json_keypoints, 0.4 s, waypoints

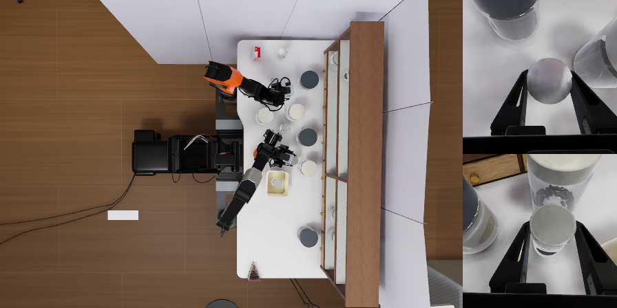R 319 -18 85, 82 -28 -50, -32 -95 0, 43. L 284 299 85, 70 12 -70, 18 -98 1, 42. Camera 10 55 2001, 1 -3 -100, 100 2 1
{"right": {"points": [220.4, 15.2, 144.4, 329.1, 11.9, 84.9, 309.1, -47.6, 84.7]}, "left": {"points": [200.4, 284.7, 169.7, 289.8, 268.5, 85.3, 278.7, 330.0, 84.9]}}

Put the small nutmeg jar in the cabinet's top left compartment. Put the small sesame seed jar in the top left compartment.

{"right": {"points": [217.8, 16.0, 148.8, 330.2, 23.6, 89.2, 302.7, -58.0, 89.2]}, "left": {"points": [198.5, 283.9, 175.4, 289.8, 257.0, 90.6, 273.7, 341.5, 90.1]}}
